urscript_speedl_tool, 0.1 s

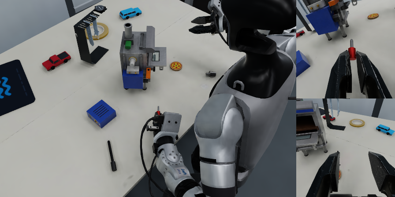R 161 546 754, -92 30 26, 27 0 96, 44. L 32 652 439, -13 18 97, 95 30 8, 10. Camera 711, 0 79 61, 100 0 0

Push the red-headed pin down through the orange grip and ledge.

speedl(in_tool([0.000, 0.000, 0.000, 0.00, 0.00, 0.00]), a=5) # right
rq_move(112) # right
speedl(in_tool([0.067, 0.004, 0.054, -0.21, 0.44, 0.50]), a=5) # left
rq_move(255) # left
